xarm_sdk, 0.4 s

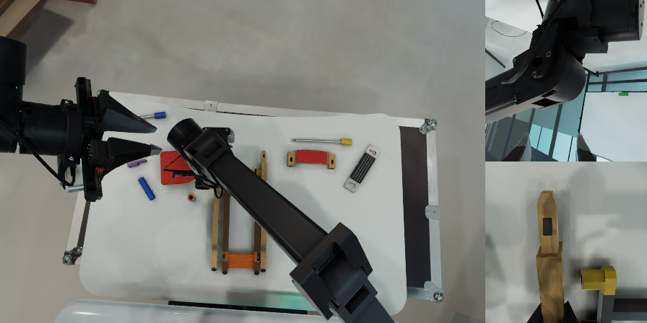R 344 69 21, 0 1 -100, 5 -100 -1, 12. L 343 137 338, 14 -77 -63, 91 34 -22, 30. Camera 226 3 759, 22 1 -98, 7 -100 0
right.set_servo_cartesian([344.0, 68.8, 20.6, -179.5, -0.2, 2.7])
right.set_gripper_position(116)
left.set_servo_cartesian([342.6, 137.1, 338.1, -160.7, 48.5, 125.1])
left.set_gripper_position(293)

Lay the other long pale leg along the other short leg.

right.set_servo_cartesian([343.0, 66.4, 19.2, -180.1, 0.1, 2.9])
right.set_gripper_position(0)
left.set_servo_cartesian([342.7, 137.1, 338.2, -160.6, 48.5, 125.1])
left.set_gripper_position(296)
